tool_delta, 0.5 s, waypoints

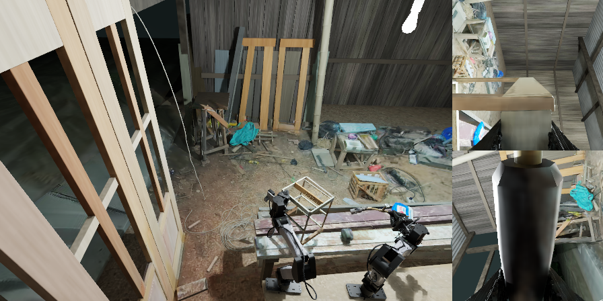R 981 1132 917, -6 -2 100, -20 98 1, 27. L 362 1058 1008, 52 2 86, 3 -100 1, 26. Camera 1453, 0 59 81, 100 0 0

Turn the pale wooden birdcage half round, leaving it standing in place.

R500500500500500500473 L474513455498557496474
